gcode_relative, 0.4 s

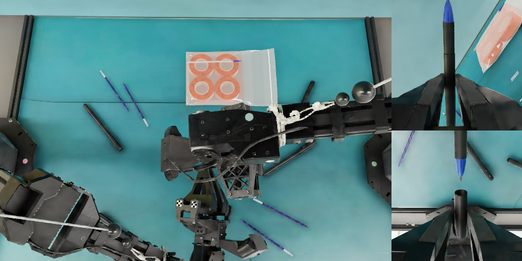R -19 -104 163, 3 -50 -86, 100 6 1, 12. L -31 -16 105, 99 -9 8, 3 -48 -88, 9. Camera -167 7 801, 30 0 -95, 1 -100 0

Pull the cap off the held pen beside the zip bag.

T1 G91 G1 X24.1 Y-0.4 Z-6.1 A3.0 B0.0 C-0.5 S0.0
T2 G91 G1 X0.0 Y0.0 Z0.0 A0.0 B0.0 C0.0 S0.0
